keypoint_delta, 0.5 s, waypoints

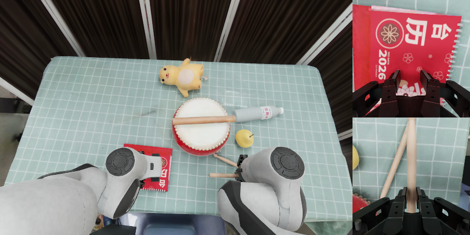R 237 729 57, 1 100 0, -3 0 -100, 15. L -125 798 81, 2 100 3, 1 3 -100, 36. Camera 827, 1 93 37, 100 -1 0

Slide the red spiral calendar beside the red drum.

R501500500499500485500500515 L568510457497499497493503488
